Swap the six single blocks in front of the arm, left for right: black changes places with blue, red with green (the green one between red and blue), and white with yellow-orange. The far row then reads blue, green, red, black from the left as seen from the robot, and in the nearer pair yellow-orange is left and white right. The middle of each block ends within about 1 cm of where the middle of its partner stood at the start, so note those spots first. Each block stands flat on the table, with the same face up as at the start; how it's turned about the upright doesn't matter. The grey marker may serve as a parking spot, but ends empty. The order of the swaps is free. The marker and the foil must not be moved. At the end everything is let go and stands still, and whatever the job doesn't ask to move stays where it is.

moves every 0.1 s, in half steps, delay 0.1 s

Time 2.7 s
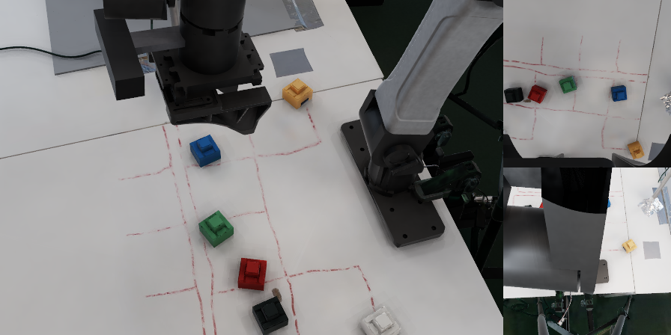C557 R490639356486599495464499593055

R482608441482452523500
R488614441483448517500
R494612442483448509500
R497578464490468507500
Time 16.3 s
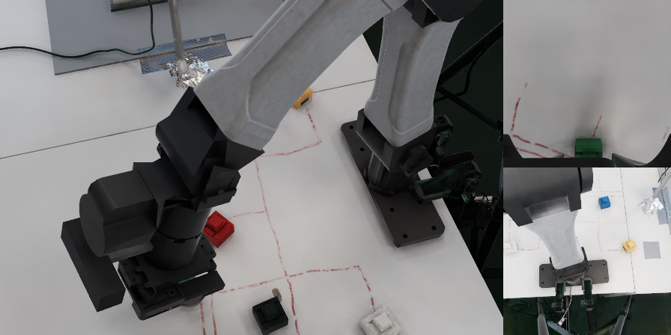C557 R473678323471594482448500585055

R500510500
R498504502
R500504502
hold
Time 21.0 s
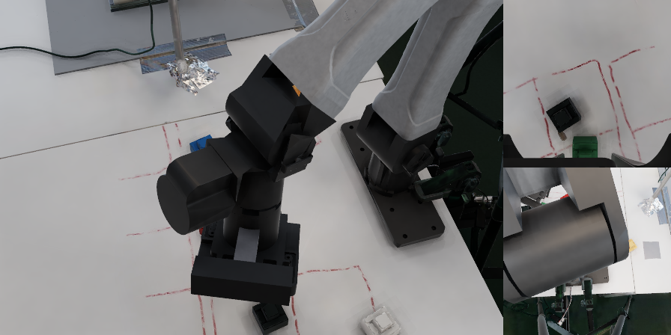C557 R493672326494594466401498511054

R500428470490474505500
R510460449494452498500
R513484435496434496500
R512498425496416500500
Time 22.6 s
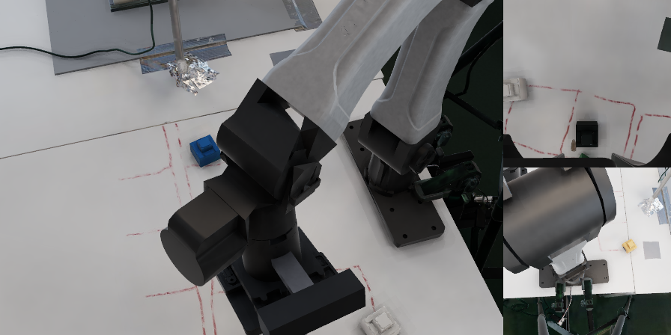C557 R499668316514594470410500457054

hold
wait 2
R504516496
R505532492
R509546491
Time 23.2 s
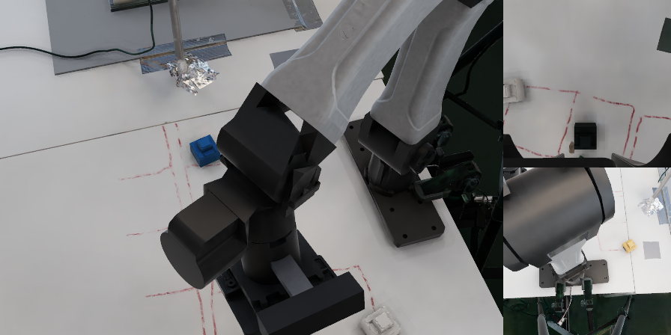C557 R498670315514594469410499457054

R514552493
R512542493
R510532497504504496500
R504516500
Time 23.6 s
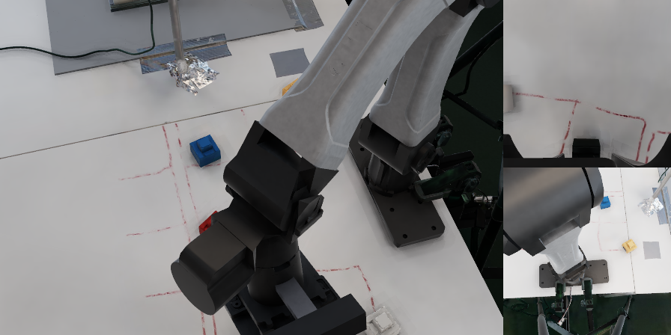C557 R500678313515594470411500455054

R502506500
hold
hold
hold
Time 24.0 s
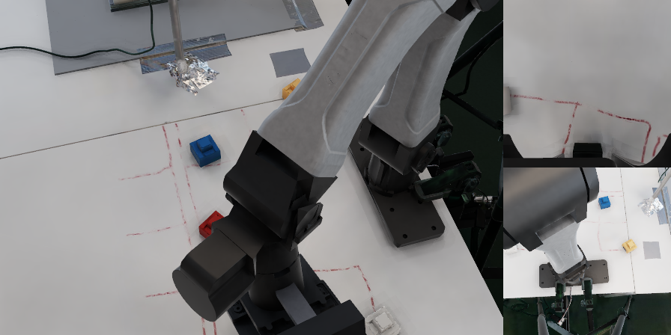C557 R500680313516594470410501456054

hold
R500500500500502500468
R500498500500502502468
R500498500500502502483
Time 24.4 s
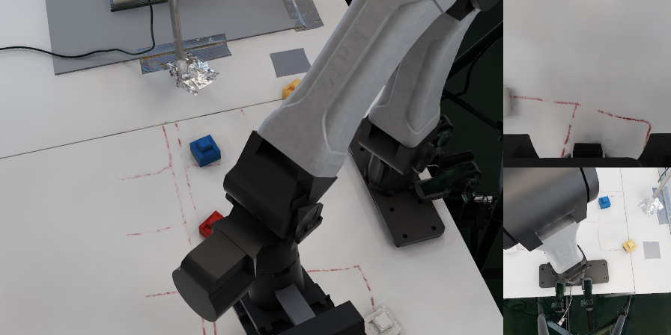C557 R500680313515594470410501457034

R500498502500500500494
R483468491494500506494
R465438483487500513494
R461410491487502513504
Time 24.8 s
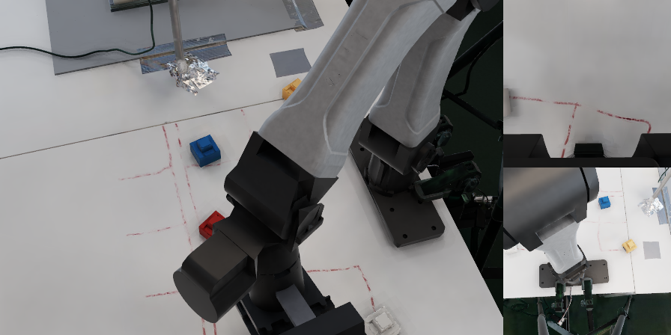C557 R500679313516594471410502457028

R458390495485502515500
R457396515485522513500
R460414531489540511500
R471456564494566504500
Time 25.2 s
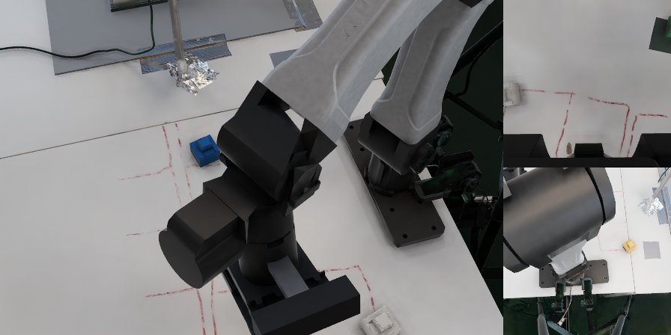C557 R497669315512594468408498460028

R480488588498586498500
R486502605500602496500
R490502607500608494500
R488492601498612500500
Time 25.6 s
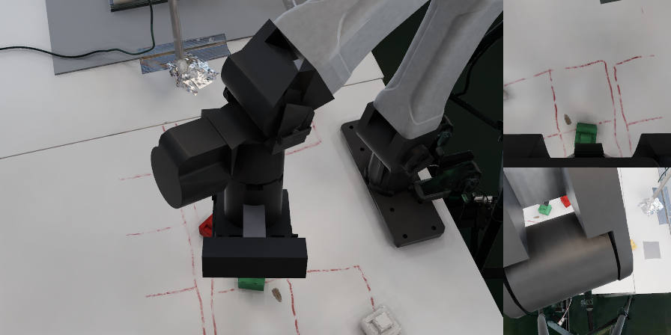C557 R494666330496594466400499506028

R489488597496612502500
R495490599496614502500
R499492596496614500500
R503498590498610500500
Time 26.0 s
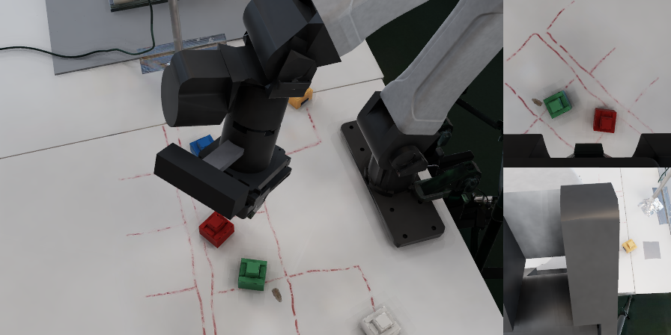C557 R492666347477594473421499561028

R506502586498604502500
R507528564498582498500
R506548548500564494500
R504560522500536494500
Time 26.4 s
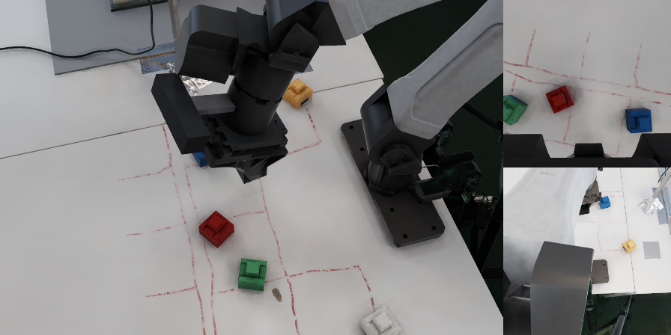C557 R493669359467593487461499592028

R503564508500518494500
R502546498500506496500
R504530494
R502512496
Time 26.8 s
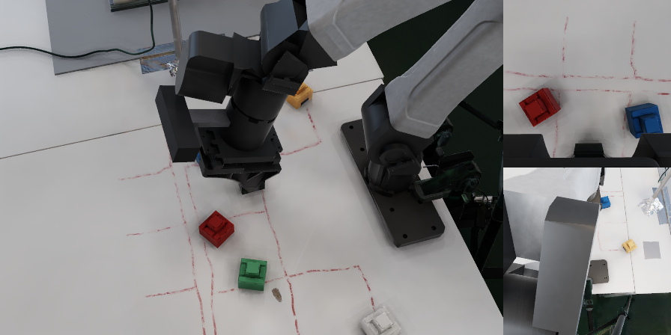C557 R493678360468594490470500596028

R500504496
hold
hold
hold
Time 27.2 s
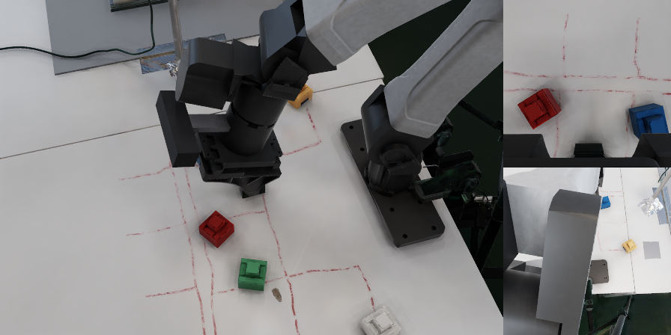C557 R493679360468594490471500596028

hold
R500500500500498500526
R500498500500498500526
R486468501499498508516
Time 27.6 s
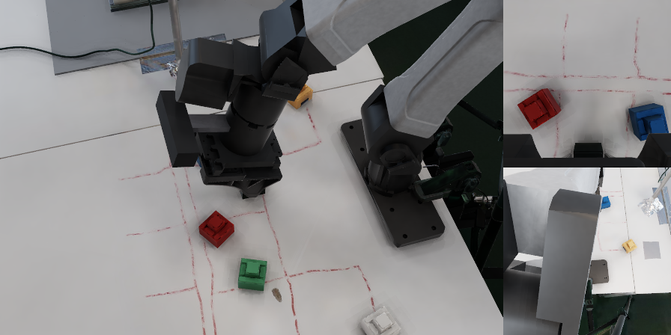C557 R493679360468594490471500596047

R470436502499498516500
R473406508499498518500
R471386514499496520500
R462412527499488514500
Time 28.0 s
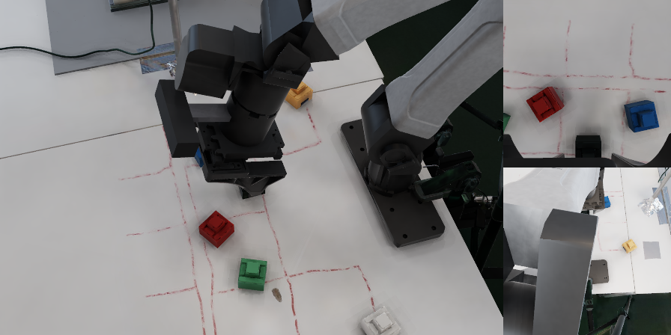C557 R493672360468594491471500596054

R451442536496480506500
R412454579503460514500
R376450618510442525500
R423494574505452512500
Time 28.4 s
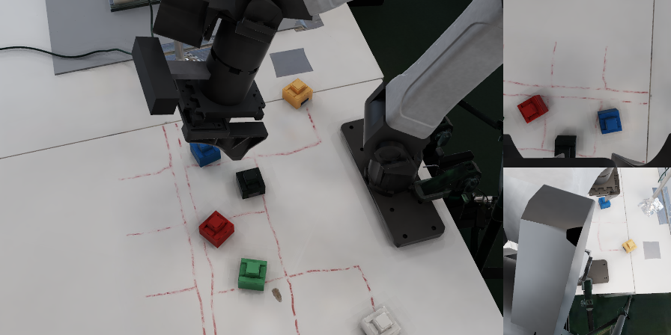C557 R484664370466593489466499594054

R482540507499466490500
R518544473495480482500
R516528479495490488500
R504506494
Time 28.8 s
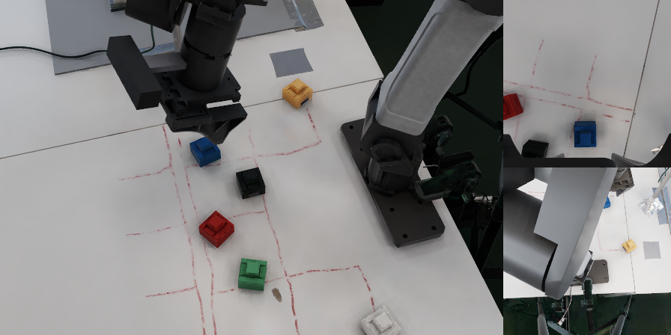C557 R480669375471595485452499588054

R500500496
R500500496
R500500496
R500498496
R500500496
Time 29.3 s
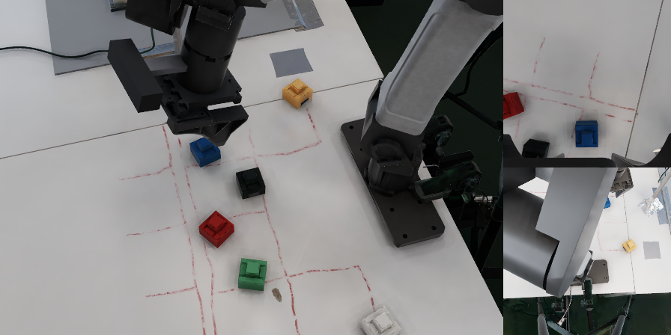C557 R480669375471595485452499588054

hold
hold
hold
hold
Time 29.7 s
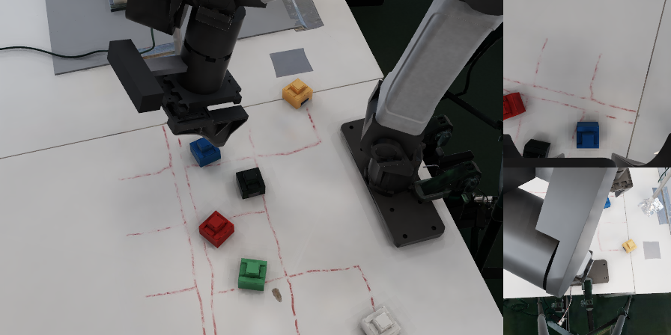C557 R480669374471594484451500587054

R498514498
R494530496
R489546493
R489554491
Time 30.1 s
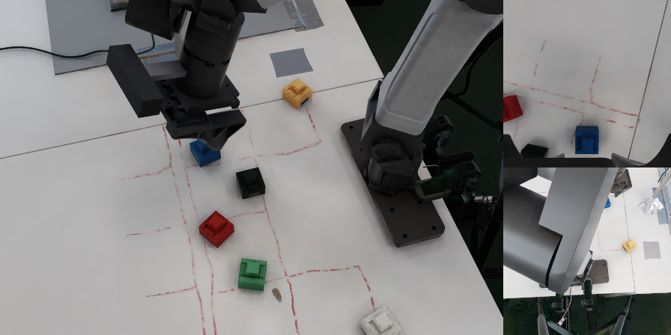C557 R478672374470594484450499586054

R495546492498504496500
R498536496498506496500
R500518500500506498500
R500508500
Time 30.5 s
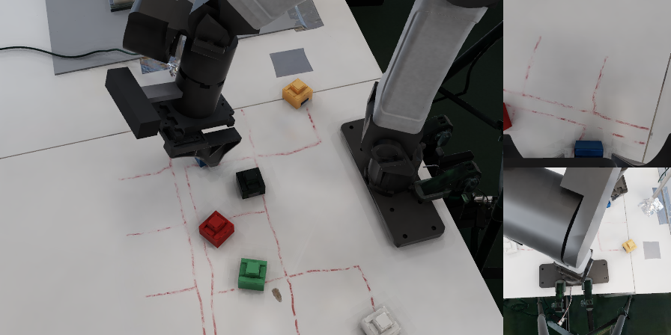C557 R477679373471594483449500586054

hold
hold
hold
hold
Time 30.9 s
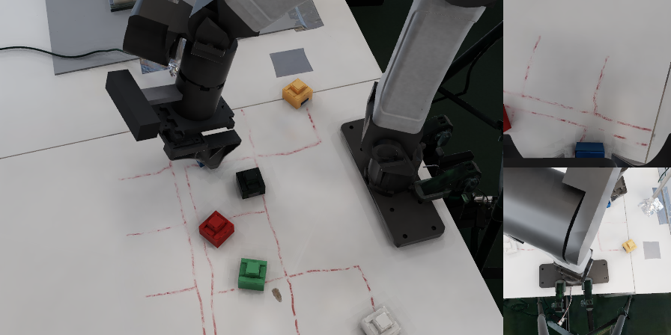C557 R477679372471594483450500586054

hold
hold
hold
R500502502500500498468
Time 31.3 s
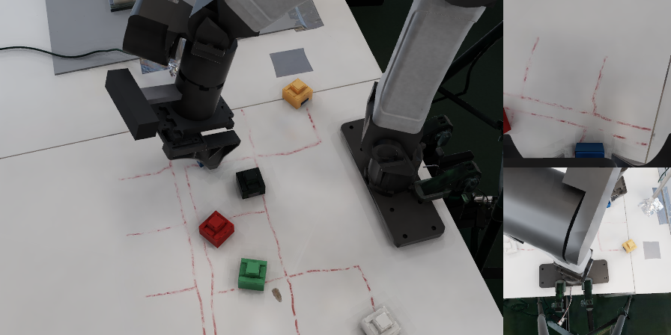C557 R477679372471594483451500587054

R500502502500500498468
R498500502500500500482
R498498502500500500494
R483466511503500510494
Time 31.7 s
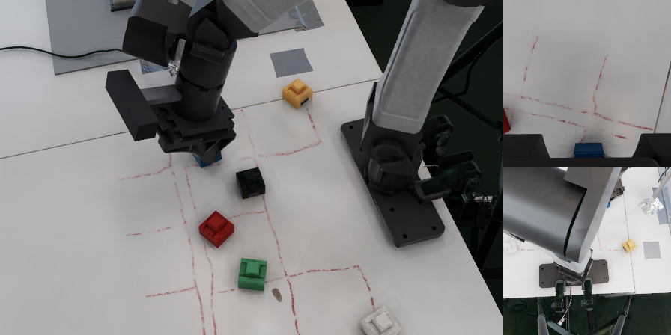C557 R477680372471594483451501587028

R465434519505500518494
R471406512505494518504
R472384504506488522500
R484394469503484520500
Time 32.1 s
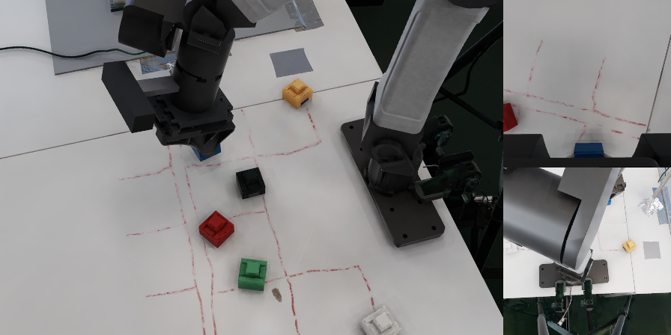C557 R477674373472594483450501587028

R491414434501482516500
R517458382498470506500
R539492353498464500500
R558500337496460500500
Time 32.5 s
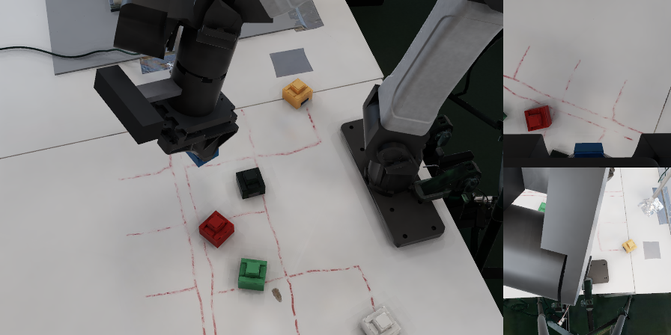C557 R478664359471593479436497577028

R570502338496462498500
R560482337494464504500
R552468332492464507500
R550472362492472507500
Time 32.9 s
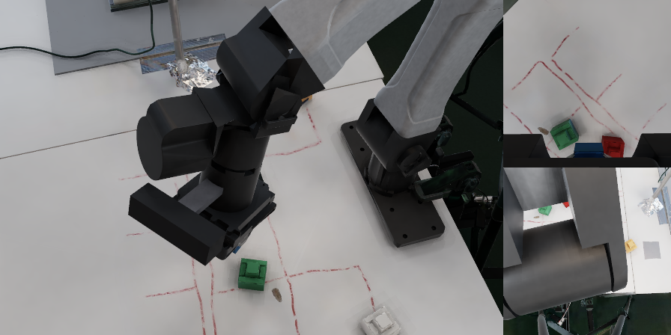C557 R490666330481594471416500554028

R544478384492480507500
R536520443500492500500
R529554482506500496500
R516572503508504493500
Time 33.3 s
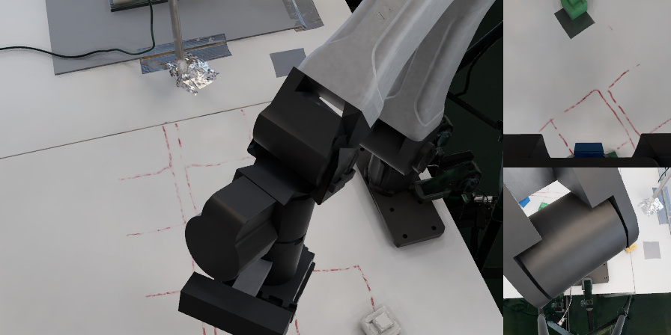C557 R498667312485593466408499540028

R515580511508504493500
R506554504
R506532502
R504512500
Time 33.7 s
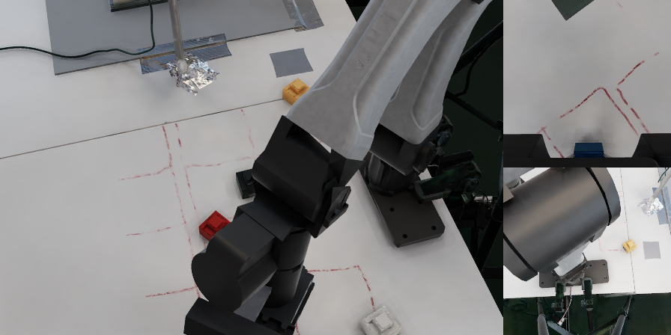C557 R499678313486594469409500541028

R504504500
hold
hold
hold
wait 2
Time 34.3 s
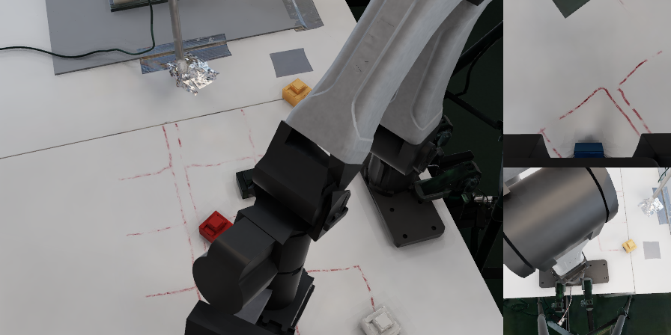C557 R499679313486594470409500542028

hold
hold
hold
R500498498500500500526
R500498498500500500526
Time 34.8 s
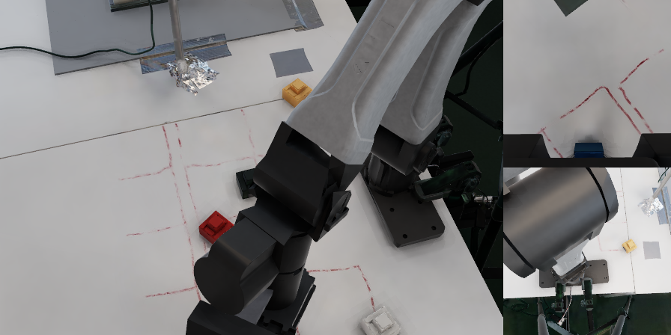C557 R500679313487594470409500542033

R487466487492500507516
R474434476487500511500
R473408486487500511500
R467390492487502513500
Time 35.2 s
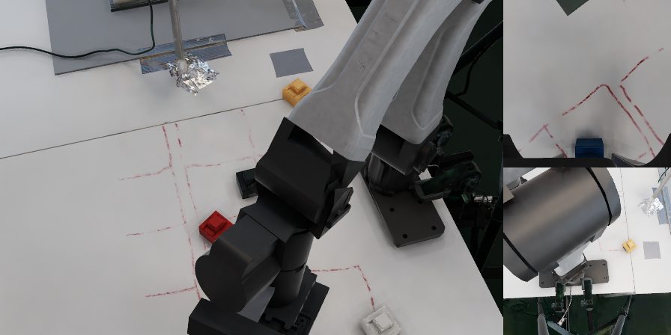C557 R500677313487594470409500542054

R465404519491514511500
R463422543493526509500
R469466597502548500500
R478498638508566493500
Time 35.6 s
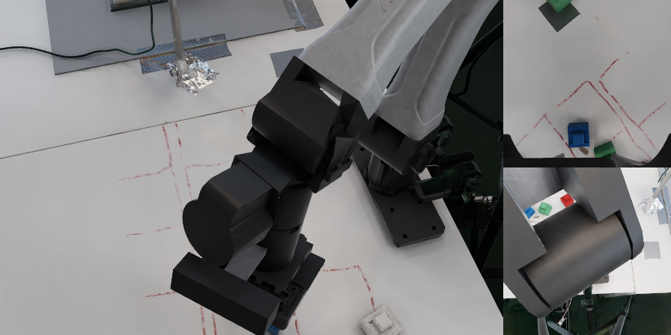C557 R497665319482594469413500550054

R484510668509582491500
R497512677509588489500
R501502676506592496500
R503500678506594500500
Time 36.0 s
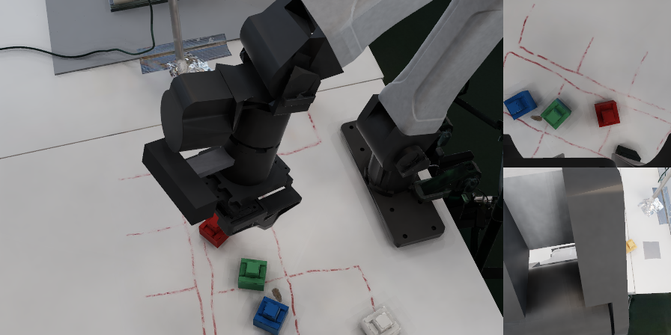C557 R494666346476596484446501584054

R510510602504554496500
R512520521503512492500
R509516481499490492500
R505512488500492494500
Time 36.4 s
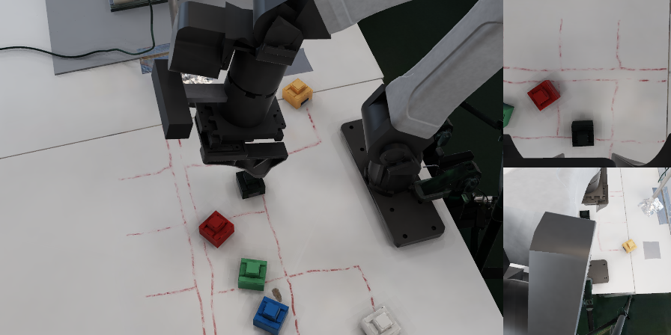C557 R495668361474596494473499596054

R502504498
hold
hold
hold
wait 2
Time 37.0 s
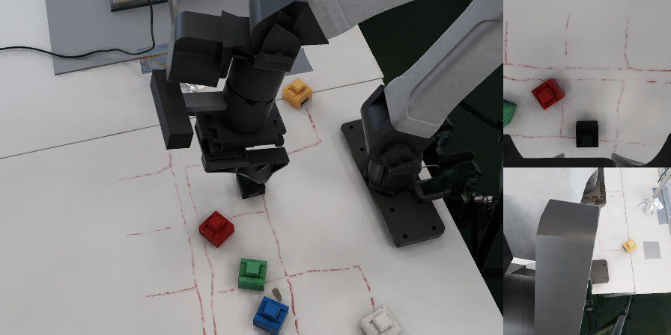C557 R495668361476597494472499596054

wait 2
R498516498
R494532496498496500500
R494546494
R494552494
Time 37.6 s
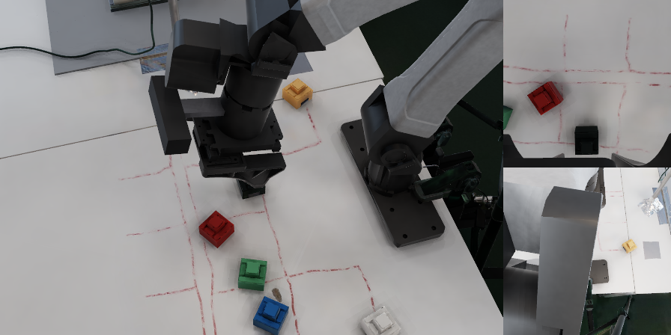C557 R494672361475597493472499596054

R496542494
R500532496
R500516496
R498506496
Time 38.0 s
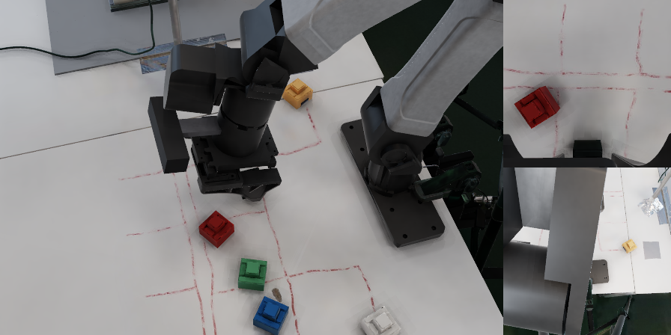C557 R493679360476597493471500596054

hold
R496498498
R498498498
R498498498
R498498498
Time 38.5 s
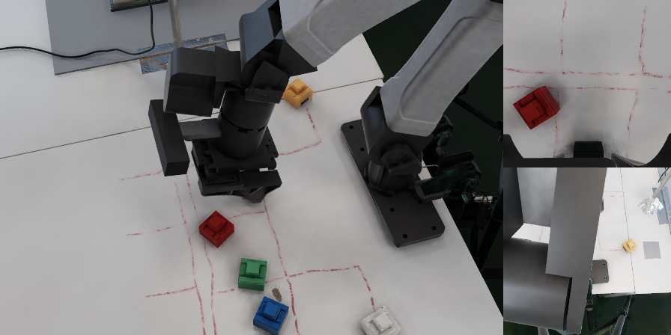C557 R493680360477597493471500596054

hold
hold
hold
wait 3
R498498500500502502468
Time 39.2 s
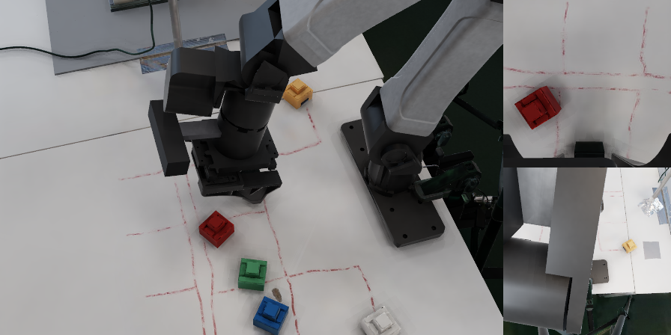C557 R493680360477597492470500595054

R498498500500502500468
R498498500500502500483
R498498502502502500494
R482470501501502508494
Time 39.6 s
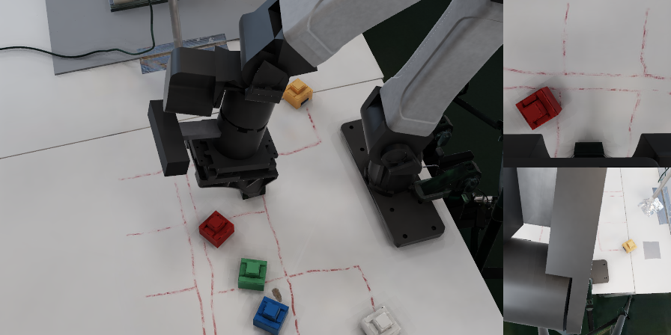C557 R493680360476597492470501595028

R466442501499502516494
R469416510501502518504
R471402518501504518500
R468420528501508508500
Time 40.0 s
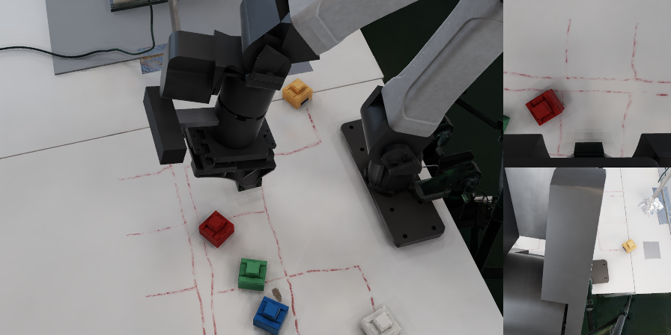C557 R492673360473596492470500595029

R457440539500512500500
R428468556498518500500
R409492567496522502500
R434534559496520498500
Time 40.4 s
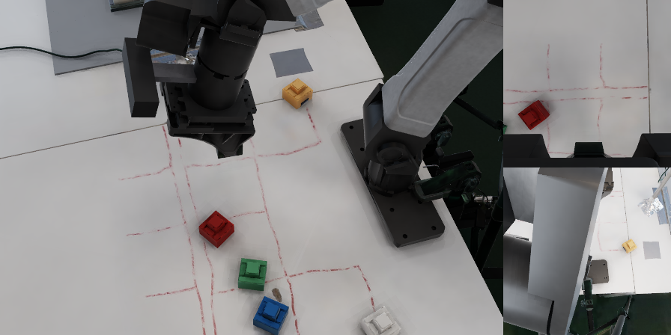C557 R484664367472596495480499598029

R469566542497516490500
R495574518497510488490
R506576506497506490490
R512558495499504490504
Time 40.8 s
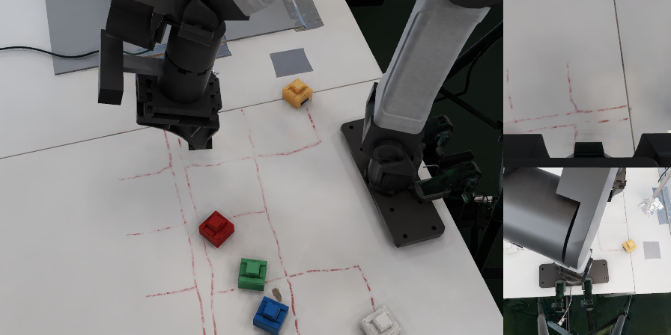C557 R476673373472596496487500599029

R512540493501504492500
R510524495502504494500
R510514497502502494500
R510512499502502494500
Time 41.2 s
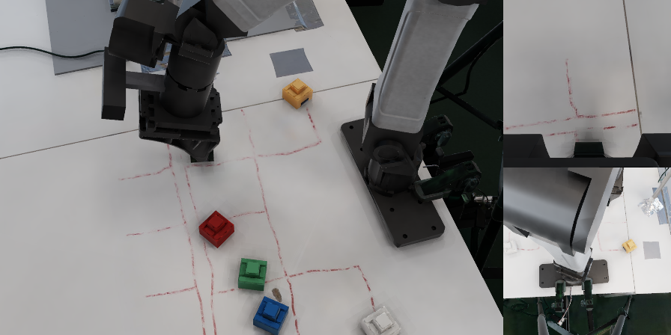C557 R476678373473596496488501599029

R508512501502504494490
R508512501502504494490
R508512501502502494504
R508508501
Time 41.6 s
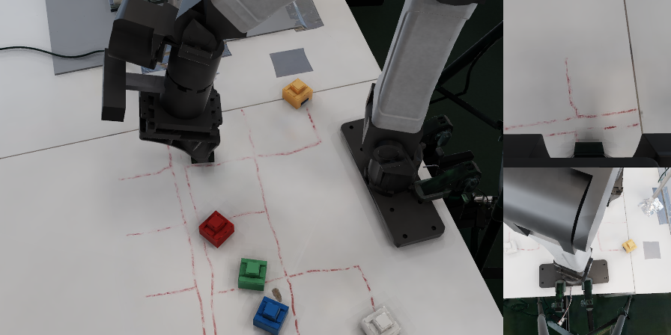C557 R476679373474596496489501599029

R506506502
R504504500
R502502500500500498490
R500500500500500500504
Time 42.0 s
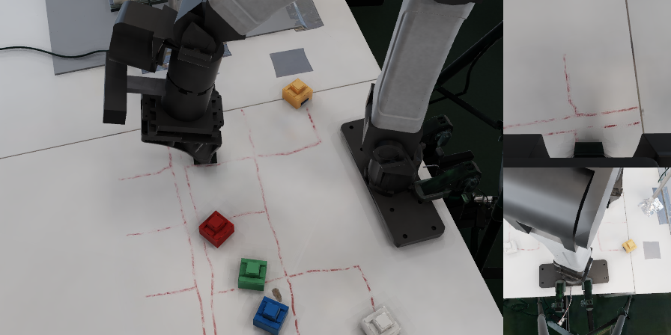C557 R477679373475597497489500599029

hold
hold
R500498500500500500490
R500498500500500500526
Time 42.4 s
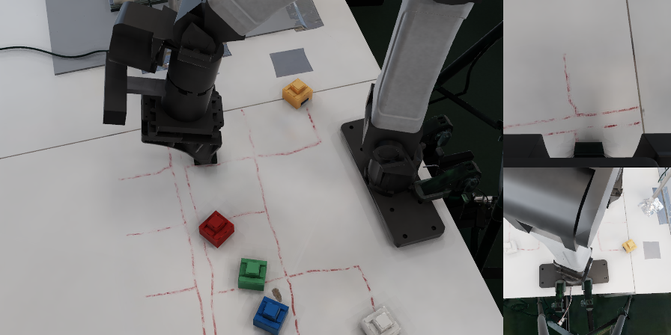C557 R477680373475597497489500599029

R500498500500500500526
R484466503501500508518
R469434508503500516500
R471404512503500518500
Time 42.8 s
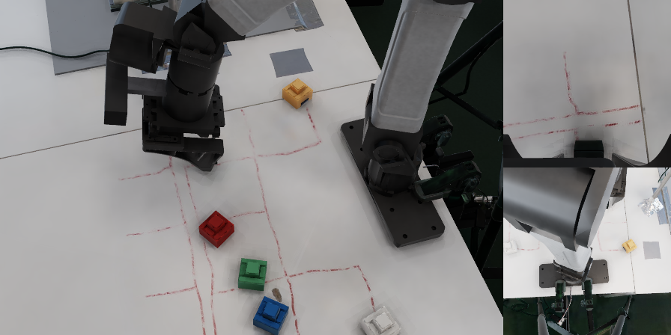C557 R478679373477597497489501599055

R469382516504500522500
R484398521503508520500
R494424529503516516500
R545470545500540504500
